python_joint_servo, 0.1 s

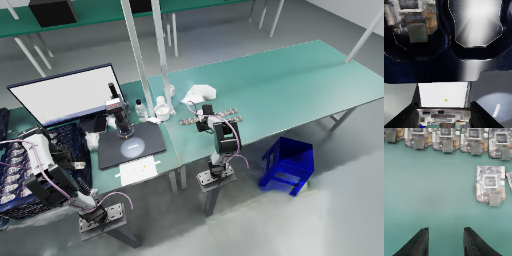R joints -12 75 36 -18 -7 -11, 308 -352 85, 55 1 -84, 2 -100 0, 26. L joints 18 84 82 -92 8 -71, 219 356 216, -2 -15 -99, 100 0 -2, 36. Camera -377 -16 1021, 58 -23 -78, -37 -93 0
right.servo_j([-0.203, 1.316, 0.625, -0.310, -0.124, -0.184])
right.gripper.move(0.026)
left.servo_j([0.318, 1.464, 1.431, -1.603, 0.143, -1.246])
left.gripper.move(0.036)

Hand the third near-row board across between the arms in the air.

right.servo_j([-0.294, 1.472, 0.699, -0.217, -0.163, -0.236])
right.gripper.move(0.027)
left.servo_j([0.421, 1.528, 1.509, -1.606, 0.112, -1.161])
left.gripper.move(0.030)
